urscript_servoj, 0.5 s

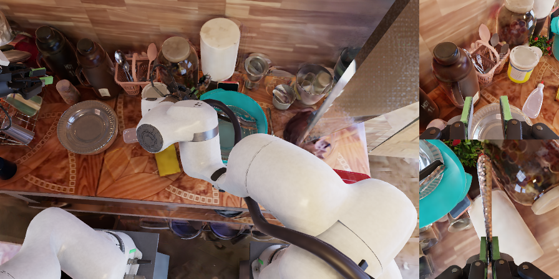R joints 33 -5 13 -134 -66 136 -39, 482 50 298, 74 -17 -65, 53 74 40, 8. L joints -28 -36 65 -137 -30 130 98, 464 483 360, 61 -56 -56, -67 -74 0, 35. Camera -15 -36 1150, 37 2 -93, 8 -100 1
servoj([0.5697, -0.0925, 0.2204, -2.3408, -1.1568, 2.3795, -0.6829]) # right
rq_move(233) # right
servoj([-0.4943, -0.6210, 1.1395, -2.3913, -0.5281, 2.2640, 1.7187]) # left
rq_move(157) # left

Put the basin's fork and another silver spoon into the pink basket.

servoj([0.6048, 0.1650, 0.2690, -2.1299, -1.5112, 2.2842, -0.6379]) # right
rq_move(255) # right
rq_move(158) # left
